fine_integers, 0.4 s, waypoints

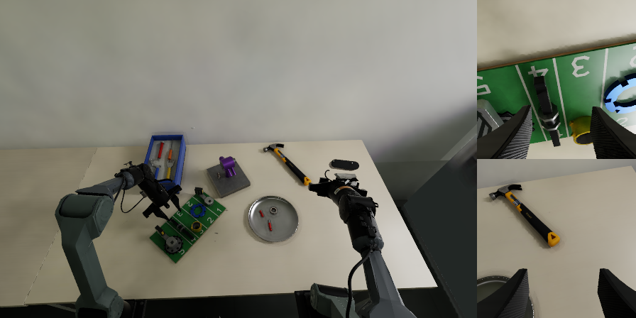R 304 -367 267, 75 -15 -64, -20 -98 -1, 56. L 327 186 60, -20 -33 -92, 65 -75 13, 46. Camera -111 -55 895, 64 -2 -77, -4 -100 0
30354,-36712,26688,27659,-2834,12869,5589,32665,18578,5959,26890,9566,-4511,4606

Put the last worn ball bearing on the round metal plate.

30341,-36716,26680,27657,-2826,12860,5578,35866,15972,9253,27530,4996,-1831,4594
